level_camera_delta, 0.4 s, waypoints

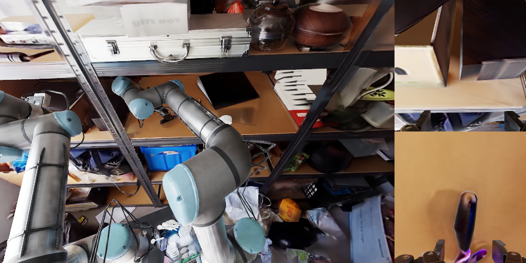R -162 603 668, 45 82 35, -59 -3 81, 60. L -547 518 490, 1 88 48, 100 -2 1, 88. Camera 637, -2 74 67, 100 2 0

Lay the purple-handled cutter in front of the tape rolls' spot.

R499518496499499496456
